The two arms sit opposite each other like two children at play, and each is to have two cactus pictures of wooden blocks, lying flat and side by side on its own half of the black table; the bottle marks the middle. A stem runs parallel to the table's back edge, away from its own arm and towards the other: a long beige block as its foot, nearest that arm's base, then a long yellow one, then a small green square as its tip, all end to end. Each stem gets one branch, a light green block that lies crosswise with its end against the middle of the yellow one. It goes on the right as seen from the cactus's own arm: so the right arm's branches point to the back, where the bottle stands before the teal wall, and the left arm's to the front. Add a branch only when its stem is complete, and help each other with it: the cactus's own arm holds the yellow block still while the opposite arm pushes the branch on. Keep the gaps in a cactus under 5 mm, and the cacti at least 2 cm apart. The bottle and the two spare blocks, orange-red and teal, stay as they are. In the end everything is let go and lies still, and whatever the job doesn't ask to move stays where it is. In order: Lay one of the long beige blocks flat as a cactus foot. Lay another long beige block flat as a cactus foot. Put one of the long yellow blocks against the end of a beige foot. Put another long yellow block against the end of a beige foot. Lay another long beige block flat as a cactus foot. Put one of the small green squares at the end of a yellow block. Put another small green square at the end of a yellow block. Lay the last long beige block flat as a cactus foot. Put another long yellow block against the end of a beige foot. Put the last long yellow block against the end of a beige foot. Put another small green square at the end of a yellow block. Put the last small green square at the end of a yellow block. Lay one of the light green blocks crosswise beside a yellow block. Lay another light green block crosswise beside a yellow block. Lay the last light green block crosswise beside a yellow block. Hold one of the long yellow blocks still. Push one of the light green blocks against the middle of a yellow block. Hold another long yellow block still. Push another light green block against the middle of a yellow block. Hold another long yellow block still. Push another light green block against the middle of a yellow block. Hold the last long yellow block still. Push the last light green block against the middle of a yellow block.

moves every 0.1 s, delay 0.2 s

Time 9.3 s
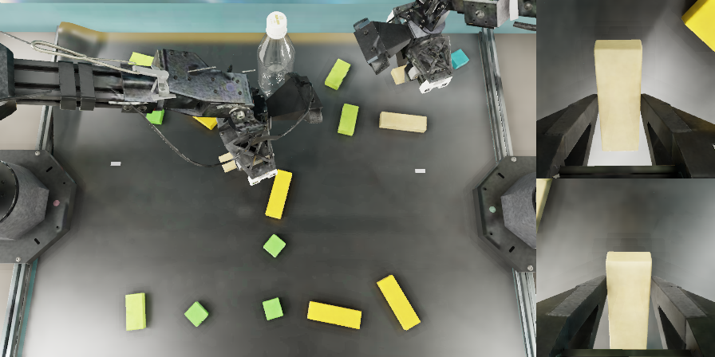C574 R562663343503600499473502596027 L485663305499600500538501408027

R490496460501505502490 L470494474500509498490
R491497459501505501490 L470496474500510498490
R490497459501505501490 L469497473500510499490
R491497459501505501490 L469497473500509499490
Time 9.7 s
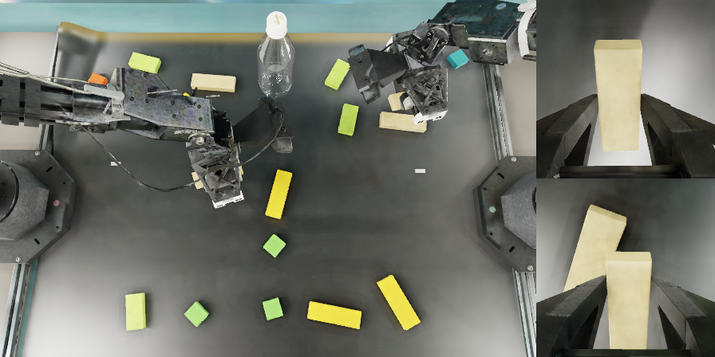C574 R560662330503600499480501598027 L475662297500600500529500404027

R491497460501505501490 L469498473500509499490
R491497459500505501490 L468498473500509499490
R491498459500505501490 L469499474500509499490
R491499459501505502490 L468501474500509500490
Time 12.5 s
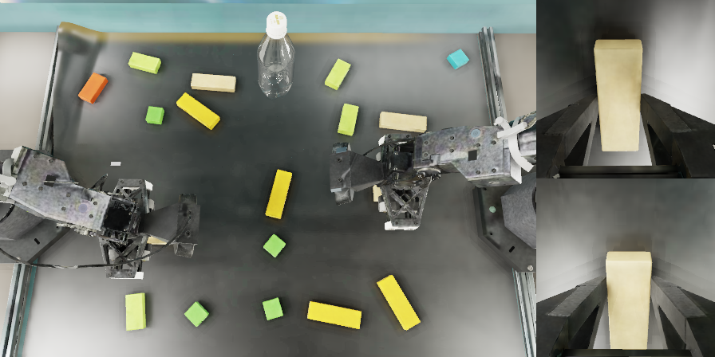C574 R552671292501600500501500600027 L445670273500600500498500400027

hold
hold
R500499500500500500517 L500499500500500499517
R500499500500500500516 L500499500500500499517
R500490500500500500511 L500490500500500500513
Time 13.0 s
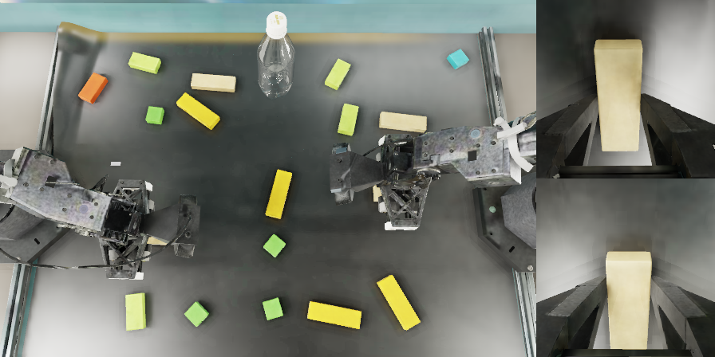C574 R552671292501600500501500600036 L445671272500600500498500400036

R500481500 L500482501
R499477496500504502500 L508478502500495499500
R494476492500508504500 L516477503500490498500
R493481483501513505500 L528481508500483498500
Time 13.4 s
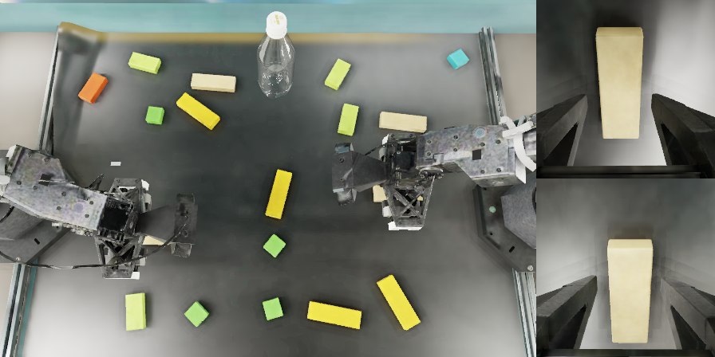C574 R554668291504600500503500600042 L444667273499600500500500400043

R494484476501515506500 L536485512500479498500
R495489473501516506500 L540492515500478499500
R497493472501516506500 L541496516500478499500
R499496473501516505500 L541497516500477499500
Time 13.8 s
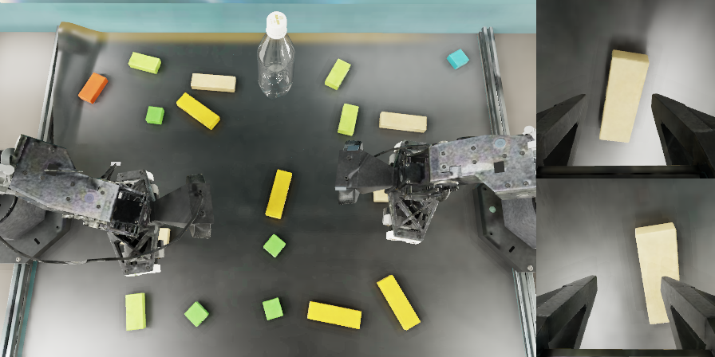C574 R552663283499600501523500597042 L454662275500600500522500402043

R499496473501516505500 L541497516500477499500
R498496473502516505500 L542497515500478499500
R498496473502515505500 L541497515500478499500
R498497473502515505500 L541496515500478498500
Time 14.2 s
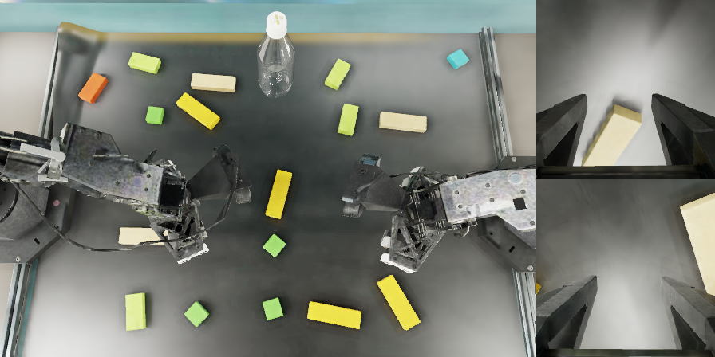C574 R553663273495600503545499589042 L467663279499600500548500412043

R498496473502515505500 L541495516500478498500
R497497473502515505500 L541495517500477498500
R496497472503515504500 L541495517500477499500
R495497472503516504500 L542495517501477499500
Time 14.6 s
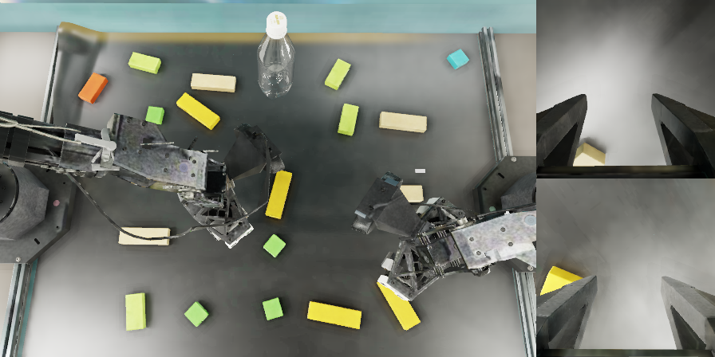C574 R553663262492599508566500575042 L482663284499600500573500431043

R496496472503515503500 L540494516501479498500
R495496481502509503500 L528494513501486498500
R495498485502507503500 L524495513500488498500
R495499486502508502500 L524495513500488498500
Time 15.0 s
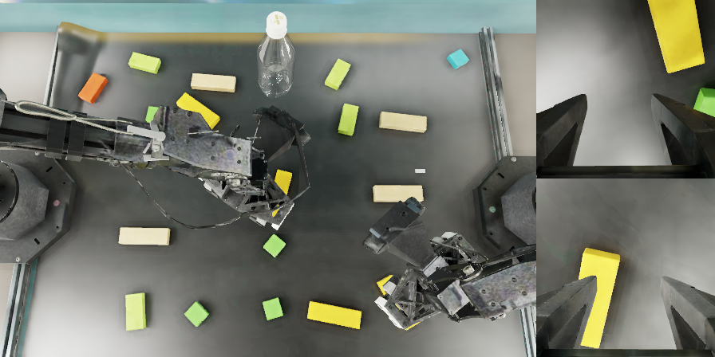C574 R554663254491599512577499564042 L492663287499600500585501448043

R495499485502508502500 L523495512500488498500
R495499487502506502500 L521494511500489498500
R495499490501505502500 L517495510501491498500
R495500492501505502500 L515496509501492498500
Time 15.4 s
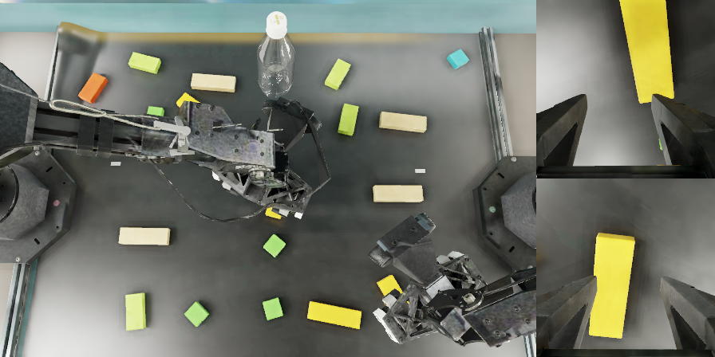C574 R554664249491598516584499554042 L499664290499600500592501461043

R496500493501505502500 L513495509501493498500
R496500493501504502500 L512495510500493498500
R496500493501503501500 L512495510500493498500
R495500493501504501500 L512495510501493498500
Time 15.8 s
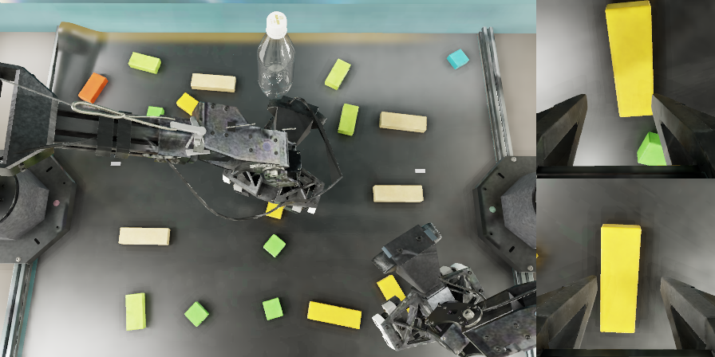C574 R554665247491598517587500549042 L502666290499600500595501468043

R495499495501503501500 L510494508501495498500
R496498497 L507492507501497498500
R496497499 L505491507500499497500
R496497499 L505491507
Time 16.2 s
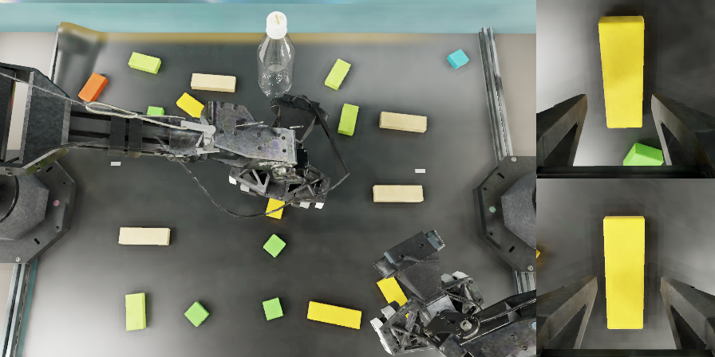C574 R554666246492598518589499546042 L503667291498600500596502472043

R495497499 L505491507
R495496499 L504491507
R496497499 L504491506
R498498500 L503492503
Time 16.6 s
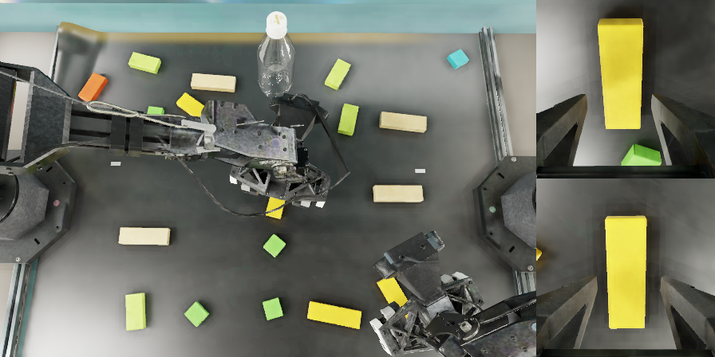C574 R553665246491598518589500546042 L504666292499600500596501473043

L503493501
L502494500
L501496500
L501497500
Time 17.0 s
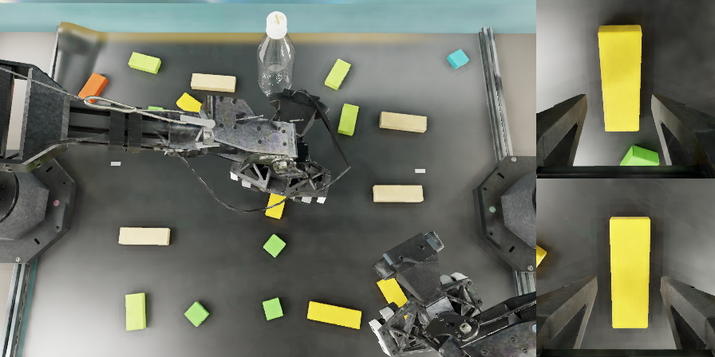C574 R553665246491598518589500546042 L504665293500600500596500473043

hold
hold
hold
hold
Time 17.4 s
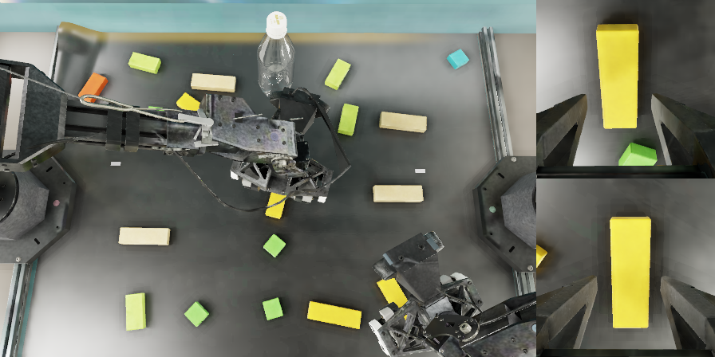C574 R552665246490598518589500546042 L505665293501600500596499473043

R500504500 L500506500
R500508500 L500510500
R501510499 L500512500
R503511500 L498515500
R504511501 L496518501
R504511501 L494520500501499503500
R505511502 L493522500501499504500
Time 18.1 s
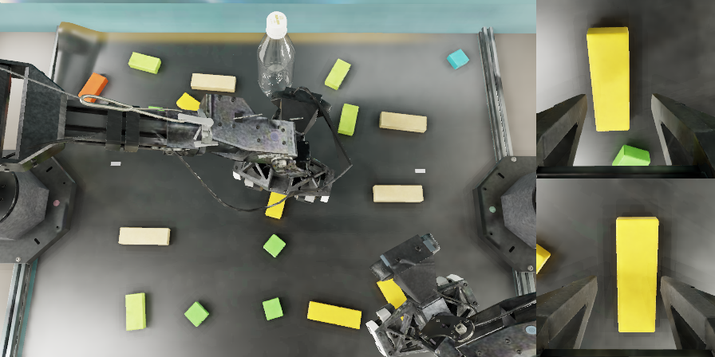C574 R552667245490598518589501546042 L506665293504600500596496473043

R505509501 L494519500500499504500
R506507501 L494517499499500504500
R506505501 L494514499499499503500
R505504502 L495512498
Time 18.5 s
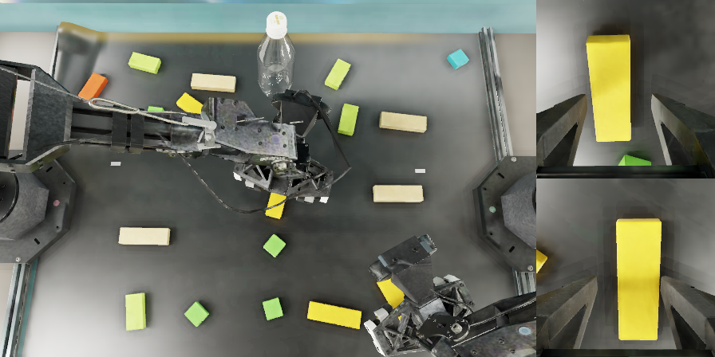C574 R552669245490598518589501546042 L506667293503600501596498473043

R505504502 L494512499
R505504501 L495512500
R504503501 L495509499
R502502501 L497506499
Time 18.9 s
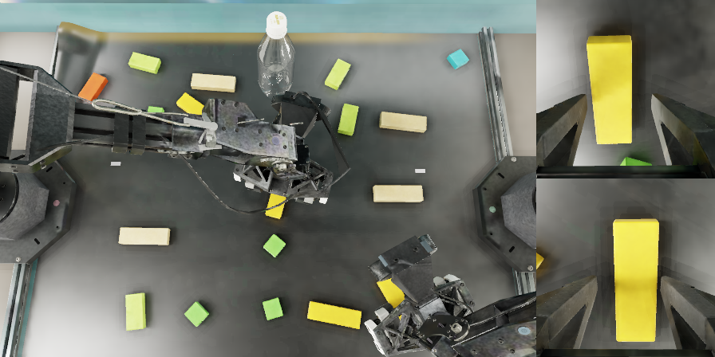C574 R552670245490598518589501546042 L505669293502600501596498473043

L498504499
L499502500
hold
hold
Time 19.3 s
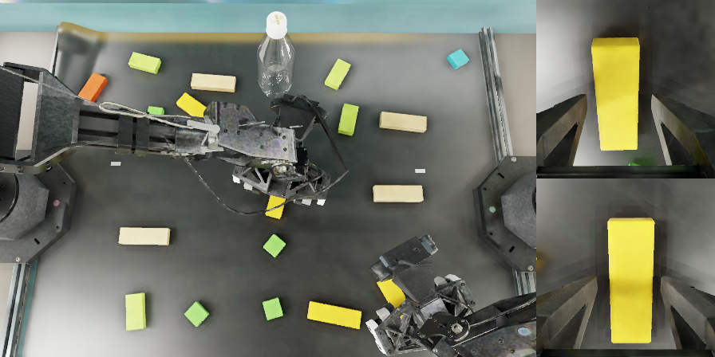C574 R553670245490598518589500546042 L505671293501600500596500473043

hold
R500500500500499500492 L500500500500500500492
R500499500500499500492 L500500500501500500492
R500499500500500500484 L500500500501500500484
R500500500500500500484 L500500500500501500484
R500500500500500500484 L500500500500501500484
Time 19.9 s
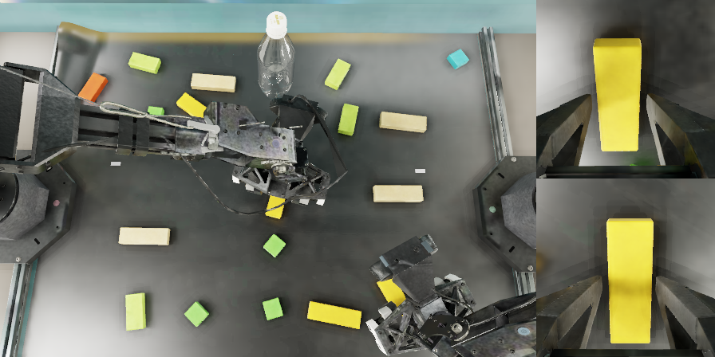C574 R553671245491598518589500546030 L504671293500600501597500474032

R500500500500500500484 L500500500500501500484
R500500500500500500492 L501500499500501500492
R500500500500500500492 L500500499500501500492
R500490500500500500492 L500488500500500500492
